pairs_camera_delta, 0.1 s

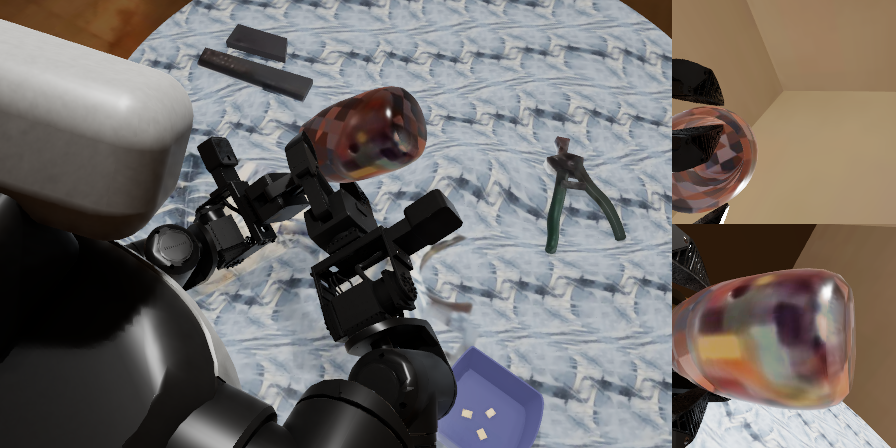R -19 -96 890, -20 -73 66, 56 47 68, 90. L 22 -109 909, 76 -52 -40, -42 8 -90, 19. Camera 967, 0 -50 -87

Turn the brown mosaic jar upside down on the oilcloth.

R: position x=+1 y=+0 z=+1 rotation rx=+0.0 ry=+0.0 rz=+0.1 grip=-16 | L: position x=+0 y=+0 z=+0 rotation rx=+0.1 ry=+0.4 rz=+0.4 grip=+21
